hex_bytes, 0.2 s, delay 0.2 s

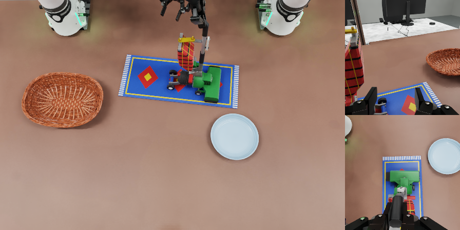R 79 619 521, 25 97 -3, -13 0 -99, 19. L -22 768 675, -38 40 -84, -91 2 42, 59. Camera 1039, -2 94 33, 100 2 0

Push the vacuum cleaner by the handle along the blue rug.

7FE8067FF800800800FF3800800800800800800539
